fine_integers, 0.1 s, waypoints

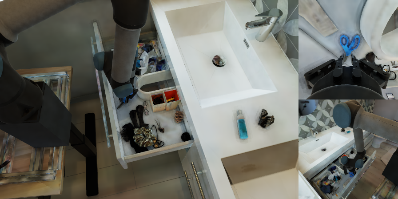R 291 194 -233, -19 -38 -90, 90 -43 -1, 24. Camera 392 -331 787, 3 45 -89, 100 -6 0
29093,19441,-23259,24138,15323,-5465,2399

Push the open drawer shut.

29116,19561,-22081,24142,15316,-5380,2398
